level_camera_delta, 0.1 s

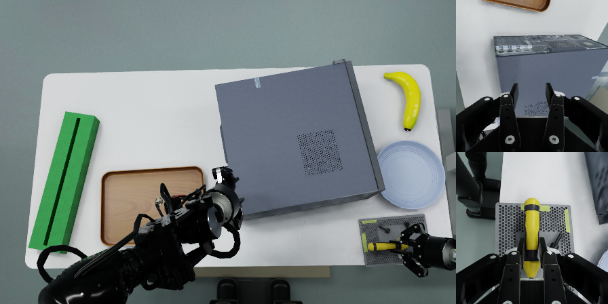R 405 1203 46, -49 86 15, -4 -19 98, 22. L -15 986 164, 24 90 37, -23 -32 92, 46. Camera 1252, -3 97 25, 100 3 0

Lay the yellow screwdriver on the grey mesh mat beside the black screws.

R505509499497501501483 L500500500500500500501
